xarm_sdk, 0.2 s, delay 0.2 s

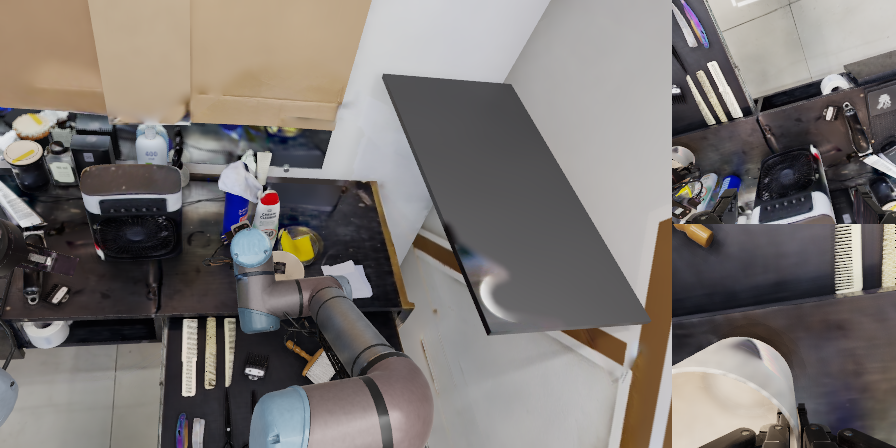R 668 74 74, 43 -3 -90, -13 99 -10, 8. L 366 371 425, 47 0 -88, -1 100 -1, 88. Camera 1 5 1121, 64 -7 -76, 16 -96 22
right.set_servo_cartesian([668.4, 73.7, 73.6, -173.6, 24.9, -169.5])
right.set_gripper_position(80)
left.set_servo_cartesian([365.7, 371.0, 425.1, -179.4, 28.0, -179.1])
left.set_gripper_position(850)

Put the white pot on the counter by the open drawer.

right.set_servo_cartesian([666.3, 74.5, 69.2, -173.5, 24.8, -169.5])
right.set_gripper_position(0)
